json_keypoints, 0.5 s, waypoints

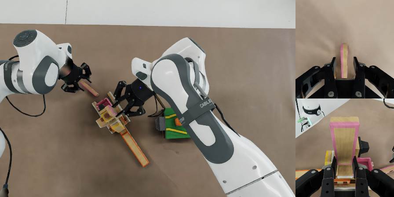R 510 97 191, -49 70 -52, 83 56 -1, 31. L 635 260 35, -17 -20 -97, 77 -64 0, 45. Camera 452 1 864, 15 -2 -99, 0 -100 2
{"right": {"points": [568.0, 12.6, 252.9, 488.7, 82.8, 191.0, 530.7, 111.4, 190.5]}, "left": {"points": [654.5, 283.6, 151.1, 659.6, 239.1, 35.1, 609.7, 280.4, 35.2]}}

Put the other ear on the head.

{"right": {"points": [568.0, 12.6, 252.9, 501.4, 91.4, 190.9, 518.0, 102.7, 190.6]}, "left": {"points": [649.9, 279.7, 136.7, 654.8, 235.1, 20.8, 605.0, 276.3, 20.9]}}
